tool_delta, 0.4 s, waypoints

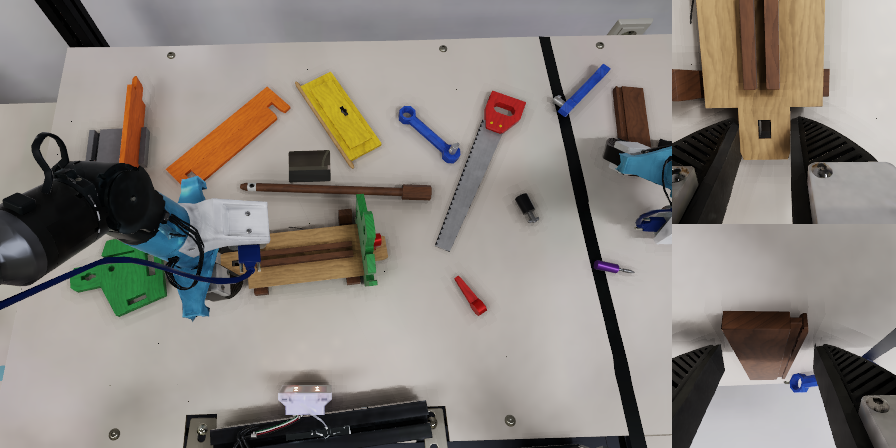R 444 600 337, 1 73 69, -100 -2 4, 63. L -136 601 161, 25 97 2, 12 -1 -99, 32. Camera 619, 0 94 34, 100 0 0

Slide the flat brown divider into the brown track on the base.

R489493509502497500501 L500500500500500500468
